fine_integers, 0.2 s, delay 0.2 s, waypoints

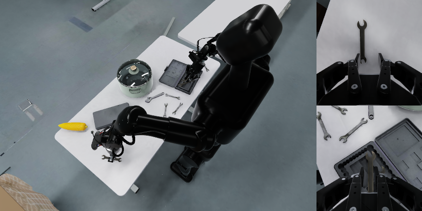R 347 -240 65, 20 48 -85, 92 -38 0, 24. L 339 451 62, 12 7 -99, 54 -84 0, 43. Camera -53 507 1113, 34 -37 -86, -75 -66 -1
34714,-24031,6475,-22969,-15341,-6499,2383,33881,45080,6195,-29737,-8631,-2097,4300

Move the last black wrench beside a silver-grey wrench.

34881,-24033,8177,-22869,-15351,-6573,2480,33869,45067,6189,-29723,-8630,-2100,4386
